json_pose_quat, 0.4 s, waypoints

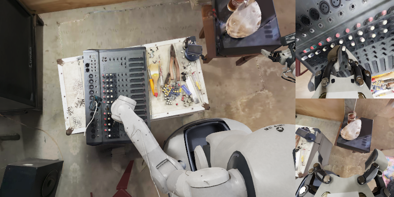R 457 -247 237, 82 11 -57, 14 -99 2, 126. L 351 527 57, 18 29 -94, 85 -53 0, 8. Camera 210 382 1275, 12 -3 -99, -21 -98 0
{"right": {"position": [0.457, -0.247, 0.237], "rotation": [0.025, -0.883, -0.067, -0.463], "gripper": 0.126}, "left": {"position": [0.351, 0.527, 0.057], "rotation": [0.082, -0.861, -0.478, -0.152], "gripper": 0.008}}

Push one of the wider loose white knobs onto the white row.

{"left": {"position": [0.353, 0.527, 0.055], "rotation": [0.081, -0.860, -0.479, -0.152], "gripper": 0.000}}
